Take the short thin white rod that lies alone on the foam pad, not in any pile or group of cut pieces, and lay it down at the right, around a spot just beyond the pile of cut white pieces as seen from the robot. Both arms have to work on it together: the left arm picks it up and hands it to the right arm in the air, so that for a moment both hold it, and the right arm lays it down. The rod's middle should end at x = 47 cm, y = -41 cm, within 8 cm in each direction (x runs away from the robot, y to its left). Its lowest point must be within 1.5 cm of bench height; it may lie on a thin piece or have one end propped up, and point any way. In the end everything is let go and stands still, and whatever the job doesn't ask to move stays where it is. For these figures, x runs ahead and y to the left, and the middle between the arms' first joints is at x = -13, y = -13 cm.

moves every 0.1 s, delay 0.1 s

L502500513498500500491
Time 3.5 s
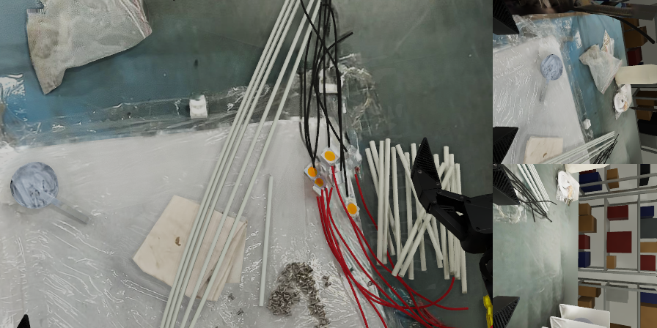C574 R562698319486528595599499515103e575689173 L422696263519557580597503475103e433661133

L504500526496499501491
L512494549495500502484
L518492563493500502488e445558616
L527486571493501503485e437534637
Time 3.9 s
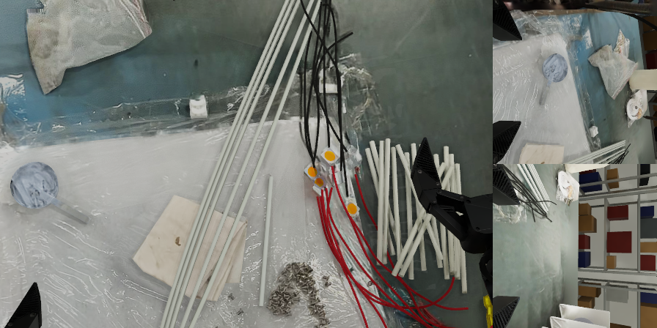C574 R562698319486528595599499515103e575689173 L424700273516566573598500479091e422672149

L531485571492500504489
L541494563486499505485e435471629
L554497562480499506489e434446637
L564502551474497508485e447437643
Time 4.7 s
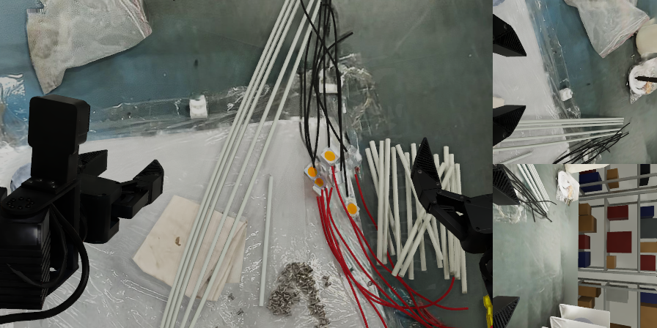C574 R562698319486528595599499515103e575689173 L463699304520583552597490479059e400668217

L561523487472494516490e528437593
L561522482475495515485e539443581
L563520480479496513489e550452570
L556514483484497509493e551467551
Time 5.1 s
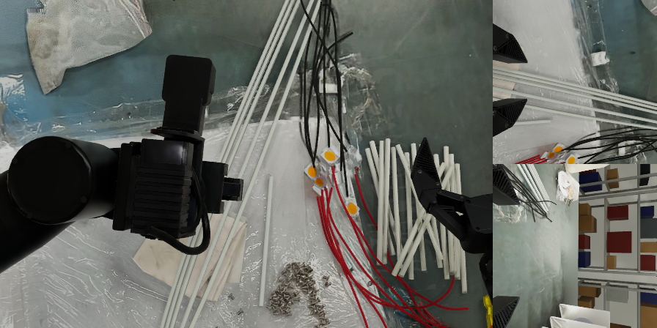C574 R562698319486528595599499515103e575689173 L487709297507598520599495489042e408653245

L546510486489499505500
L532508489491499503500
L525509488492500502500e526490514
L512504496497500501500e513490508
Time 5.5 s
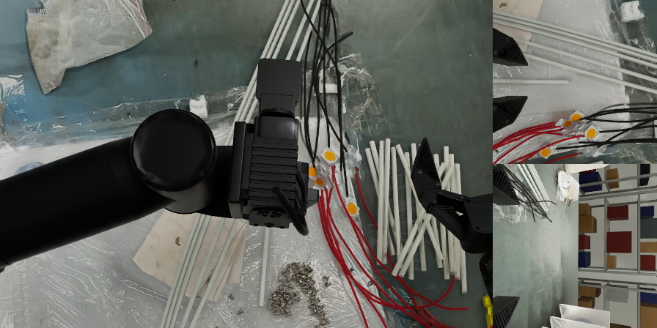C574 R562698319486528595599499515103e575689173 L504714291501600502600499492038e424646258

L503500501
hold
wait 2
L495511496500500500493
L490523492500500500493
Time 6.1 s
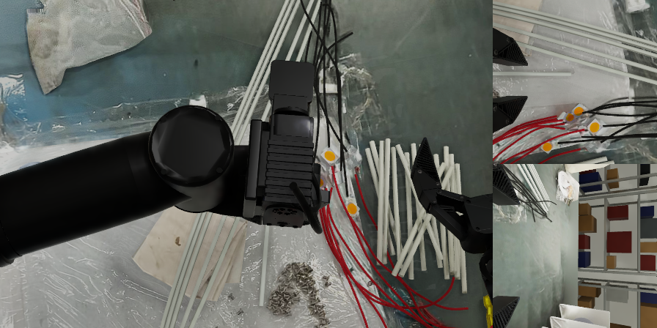C574 R562698319486528595599499515103e575689173 L506715291500600501600500492037e427644260

L490526491499500501489
L494522493499500501492e497493502
L498515497499500500493e499485505
L495508502
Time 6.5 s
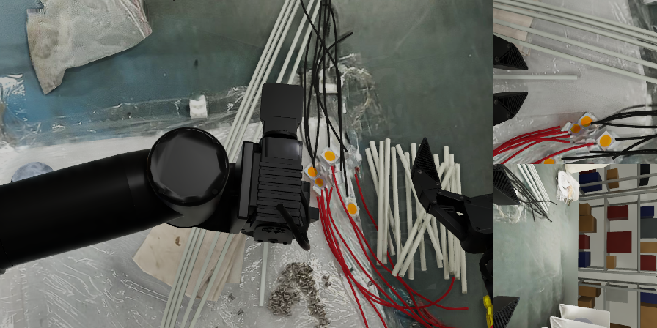C574 R562698319486528595599499515103e575689173 L504724288501600500600499492027e425645259

L498504503
L499504500
L500503500e502486505
L500503500e502483506
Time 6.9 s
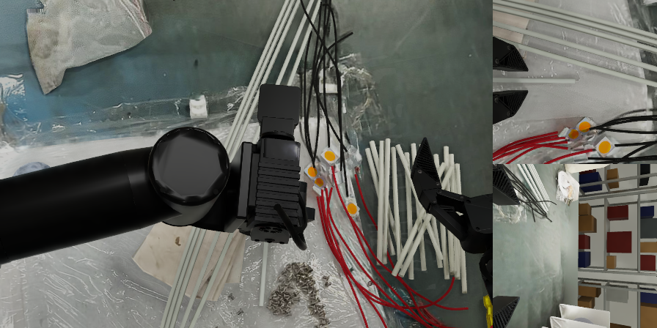C574 R562698319486528595599499515103e575689173 L503725288501600500600499492024e425642260

L499502500500501501476
L499502499500500501476
L500503498500500500484
L501503497
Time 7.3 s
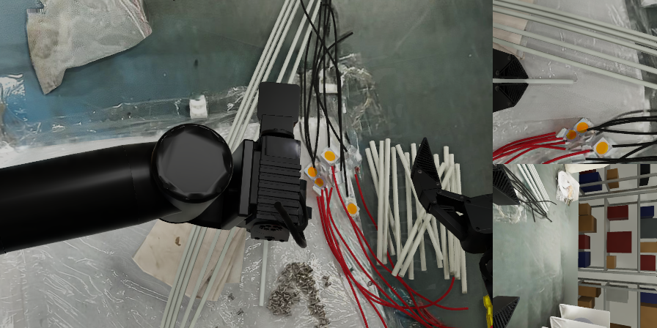C574 R562698319486528595599499515103e575689173 L503725289500600501600500492004e425639261

L500503497
L500503497
L500497497
L500491497
L499479499
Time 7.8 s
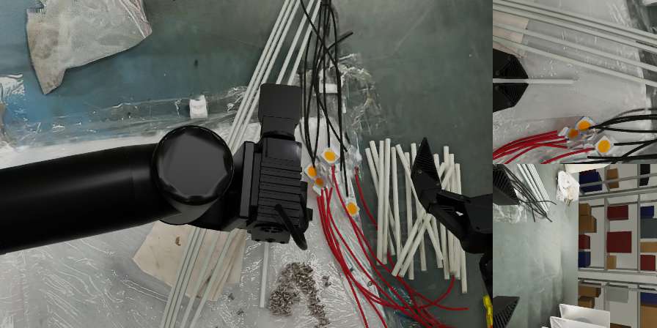C574 R562698319486528595599499515103e575689173 L503725288500600500600500491004e425638261

L500470502e496479504
L501475503e497479504
L499484504
L498493501
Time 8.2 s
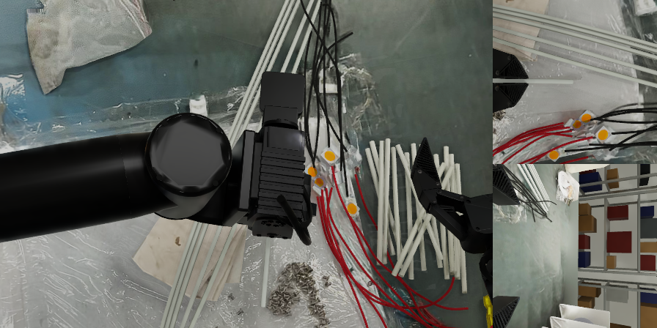C574 R562698319486528595599499515103e575689173 L503716288500600500600500491004e424633262

L499498500
hold
hold
R493499490498501504486 L502495503501502496497
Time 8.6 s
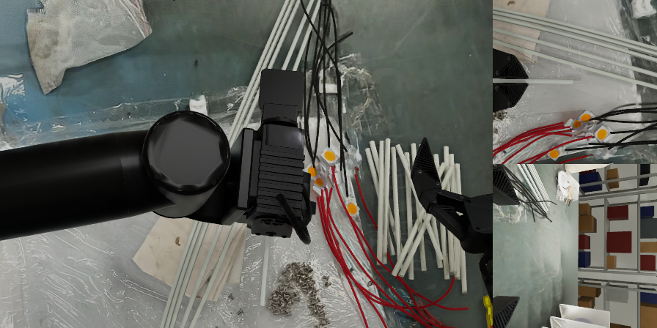C574 R562698319486528595599499515103e575689172 L503715288500600501600500491004e423632262

R487498479496501508486 L504490506502504492497
R472497467494501513475e493491474 L507483514504507486497
R462498460492502516481e490488470 L510480520506509482497
R451500461491502517475 L511480527506509481497
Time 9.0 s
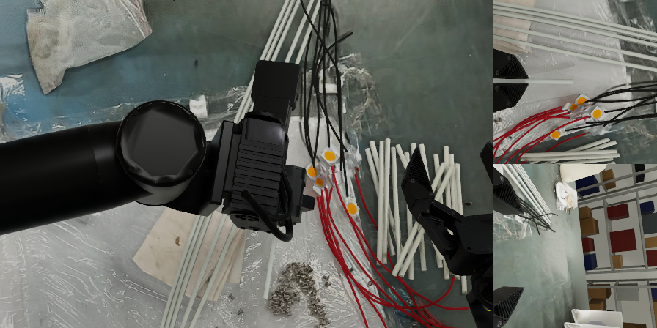C574 R555697309484532593598514512084e572687166 L506710291516599504597485482004e419631261

R447500466490502518483 L513482530506509481497
R443501475490502520475e490495489 L516484535506509481497
R442502481490502521482e499498497 L519487536505509480497
R451504491491501518475 L519491536505508483497
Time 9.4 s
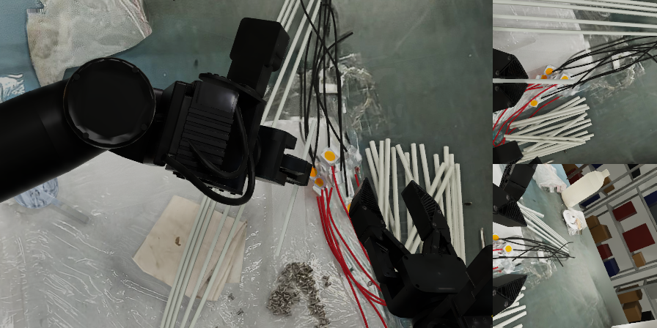C574 R534697297478540589591541504056e565684159 L513703304545589509585461466004e416630259

R461506500492501516482 L519493533504507486497
R476503506494502512489e502508516 L517495524502506489497e517509506
R486503508496501509500e505507515 L513497518502504492497e514509504
R494501506499500504500 L508500508500502496497
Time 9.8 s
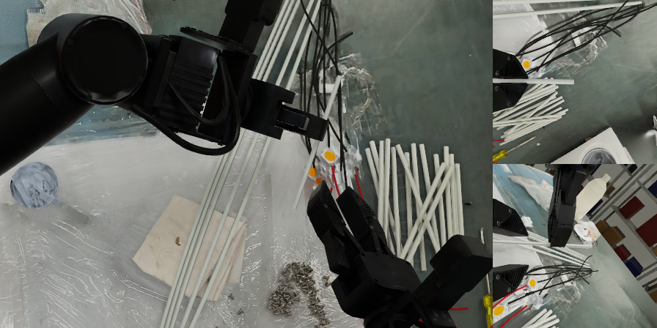C574 R520699296470545584580560496036e564686163 L520700317563577509572447454004e421632261

R499501503 L503501501
hold
hold
hold
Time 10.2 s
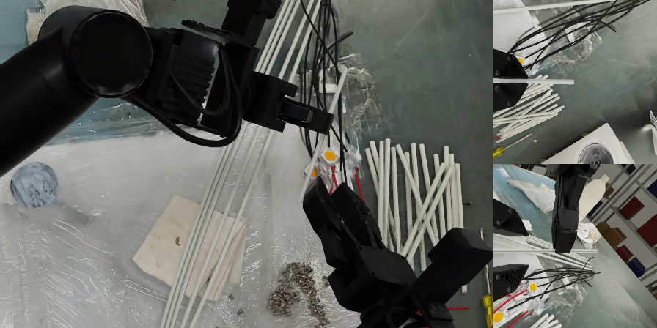C574 R520700297470545584579561496036e565687166 L521700318563577508571447454004e422633262

R497504508
R495509517
R493509520500500500493e511509524
R493507519500500500493e517508524
R494505512501499500486
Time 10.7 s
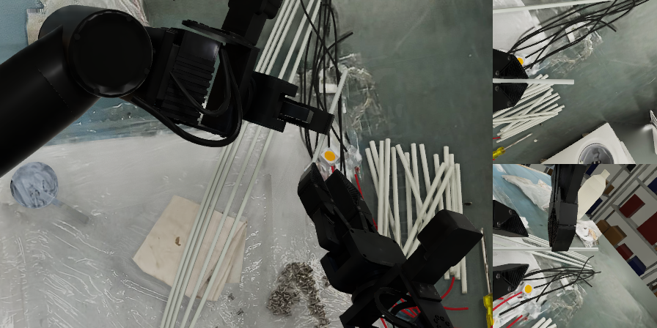C574 R518703303471545584579561495033e566689170 L521700318563577508571447454004e422633262

R496502507501499500490
R498502503500500500472e518501510
R499501502500500500477e523501511
R498501501500499499486
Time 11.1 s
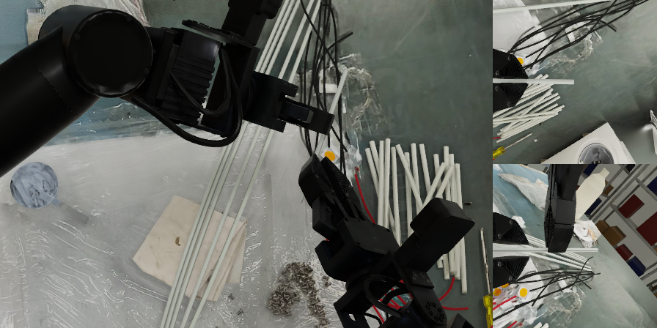C574 R517704306471544585579561495009e571690175 L521700318563577508571447454004e422633262

hold
Re512499505
Re513499505
hold
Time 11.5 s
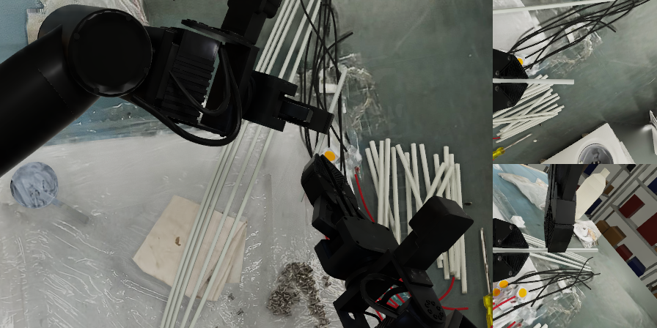C574 R517704306471545585579561496005e575690177 L521700318563577508571447454004e422633262

hold
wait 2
L500500499500500499520
L500500499500500499520
Re517498507 L499500500500500500528
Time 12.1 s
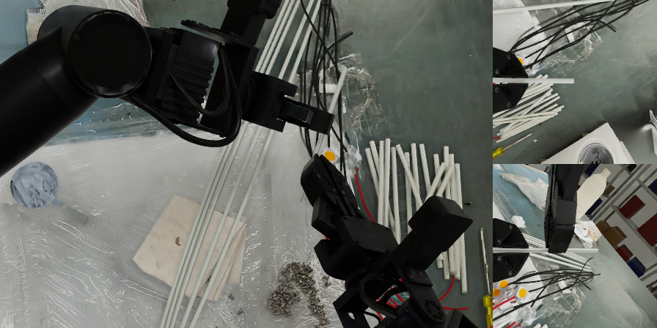C574 R516704306470545584580560496005e578690179 L521700317564577507570446454017e422633262

Re521497509 L497500502500499501518
L491492502500499500517
L485485502501499500510
R513499506497500497496 L476476503501499501506
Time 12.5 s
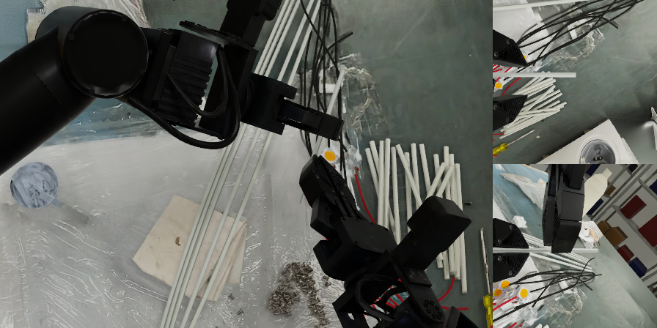C574 R516704306470545584580560496005e584690183 L519697316564576507570446454039e420631261

R525499511494499494496e523497525 L472472502
R545494525493500489496e530495543 L475473505
R555494533490499485496 L479478504
R561493540490500484496 L485486503
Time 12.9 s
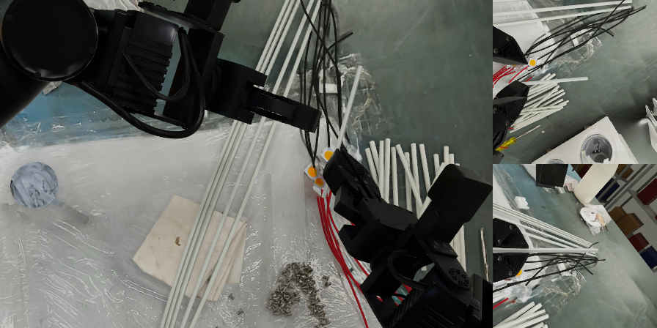C574 R527707310474559577586551491005e590688193 L512688315564577507570446454041e415627259

R561493543490500485496 L489492504
R558499543489500485496 L494497503e497503498
R557502544489500483496 L496499503e499504499
R551511541487499482496 L498501503
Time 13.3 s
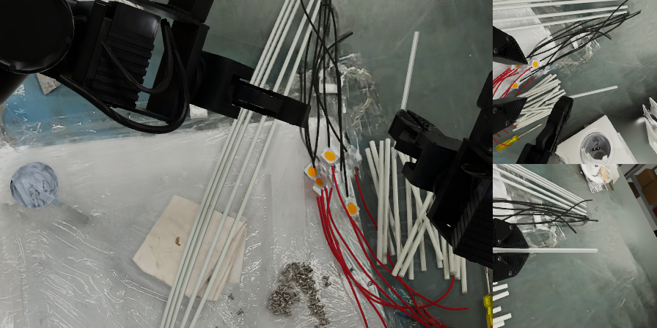C574 R552709327490578562596524485005e597680219 L509684316564577507570446454041e413626258

R546518538485498482496 L497503503
R533523529488499487496 L498502502
R523526521493500491497 L498502502
R509527510497500496497 L498502502
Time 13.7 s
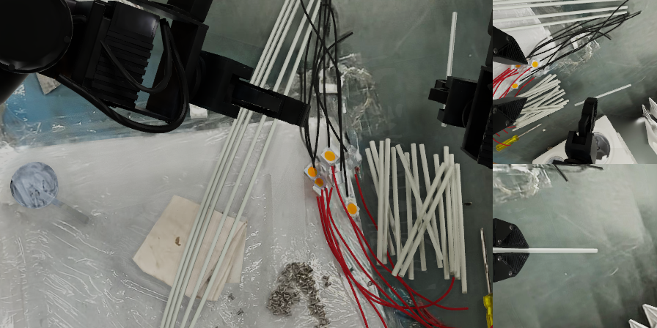C574 R566718338505587549599503484004e598671236 L509684316564577508570446454041e413626258

R502523504 L498502502
R499516501 L498501502
R499512498 L498501502
R498506499 L498501502
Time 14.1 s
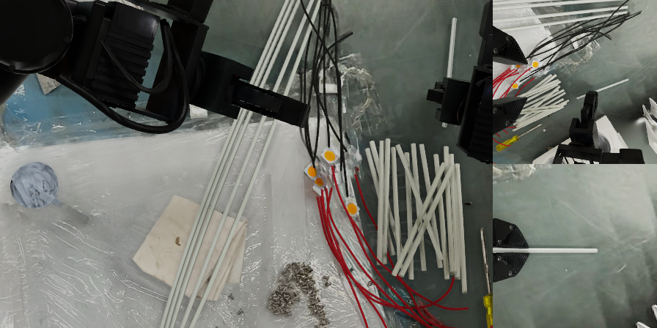C574 R568726340507587548599501484004e597670238 L509684316563577508571446454041e413626258

R498504499 L498501502
R499502500 L498501502
R498501500 L498501502
L499501502
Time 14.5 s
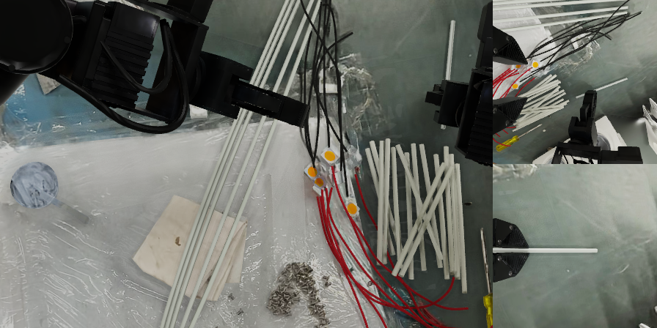C574 R568727340507587548599501484004e597670238 L508684316563577508571446454041e413626258

hold
hold
hold
hold
hold
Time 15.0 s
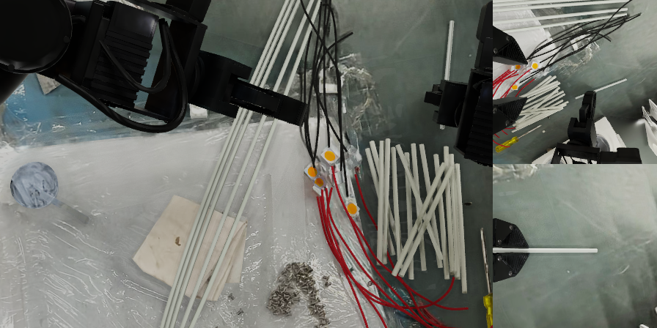C574 R567727340507588548599501484004e597670238 L508685316563577508571447454041e413627258

hold
R500500499500500500514
R500500499500500500513
R500499500500500500514
R500498501500500500508
R500493501500500500509
